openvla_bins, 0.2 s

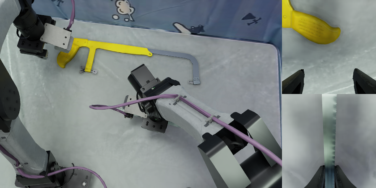R 43 73 798, -1 28 96, 26 -93 28, 11. L -276 -137 772, 1 30 96, -17 94 -29, 57. Camera 800, 0 -28 -96

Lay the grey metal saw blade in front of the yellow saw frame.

108 129 125 129 127 124 1 128 128 128 128 128 128 164
